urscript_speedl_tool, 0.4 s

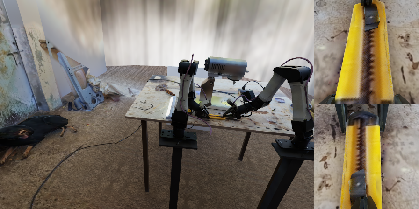R 461 618 983, -85 51 17, 21 2 98, 0. L 350 633 1005, 81 56 -17, -19 -1 -98, 42. Camera 649, 0 48 88, 100 0 0

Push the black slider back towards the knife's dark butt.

speedl(in_tool([0.011, 0.003, 0.017, -0.01, 0.00, 0.00]), a=5) # right
rq_move(255) # right
speedl(in_tool([-0.002, -0.003, -0.003, 0.02, 0.00, 0.00]), a=5) # left
rq_move(255) # left
